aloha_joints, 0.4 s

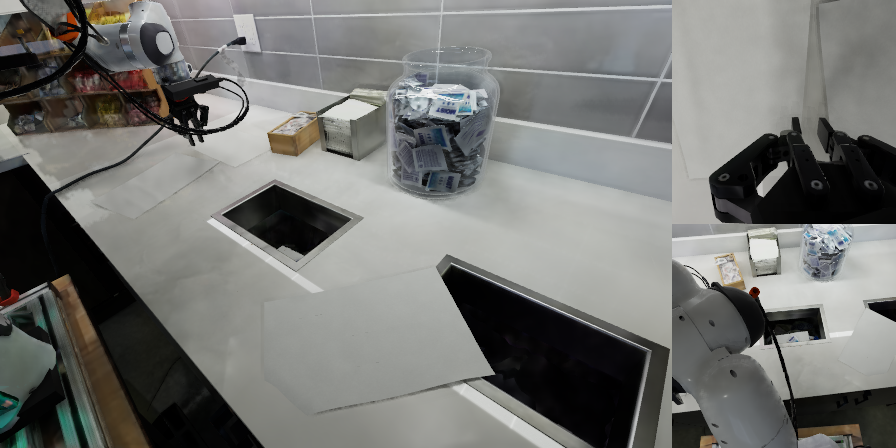R joints 24 37 15 -92 -12 129 -51, 551 418 45, -1 1 -100, -100 -7 1, 26. Camera 224 -575 404, 51 61 -61, 71 -70 -11
[0.425, 0.648, 0.264, -1.611, -0.206, 2.244, -0.886, 0.29]

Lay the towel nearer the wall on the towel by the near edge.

[0.444, 0.655, 0.252, -1.599, -0.207, 2.235, -0.884, 0.29]
